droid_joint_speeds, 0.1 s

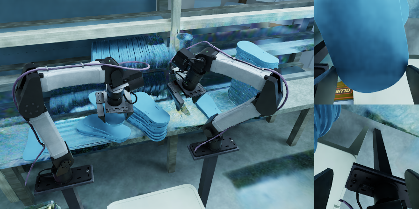R joints 40 51 56 -72 7 18, 126 -217 176, 38 16 -91, 35 -94 -2, 86. L joints -73 84 75 -77 -28 -72, 119 86 171, 46 7 -88, 1 -100 -8, 80. Camera -607 107 780, 77 -21 -61, -26 -97 0

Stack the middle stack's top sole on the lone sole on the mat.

[0.51, 0.07, 0.04, 0.07, 0.19, 0.30, 0.00, 0.19, -0.39, -0.27, 0.04, 0.05, 0.34, 0.42]
